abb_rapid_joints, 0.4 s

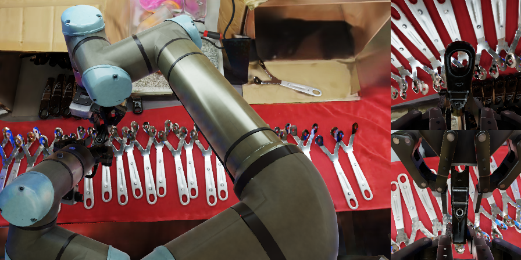R joints 119 -62 80 -96 -76 38, 441 254 146, -30 12 -95, 18 98 7, 24. L joints 71 -114 155 -167 -82 -3, 397 264 148, 60 -5 -80, 19 98 8, 41. Camera 147 8 892, 36 1 -93, 2 -100 0
T_ROB_R: MoveAbsJ [119.1,-61.7,79.6,-96.1,-76.0,38.2], vmax, fine, tool0;
T_ROB_R: g_MoveTo 24.1;
T_ROB_L: MoveAbsJ [70.7,-114.1,154.6,-167.5,-82.1,-3.3], vmax, fine, tool0;
T_ROB_L: g_MoveTo 40.8;

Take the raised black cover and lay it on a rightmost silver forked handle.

T_ROB_R: g_MoveTo 0.0;
T_ROB_L: MoveAbsJ [69.6,-121.9,154.0,-158.9,-81.4,-4.2], vmax, fine, tool0;
T_ROB_L: g_MoveTo 30.7;
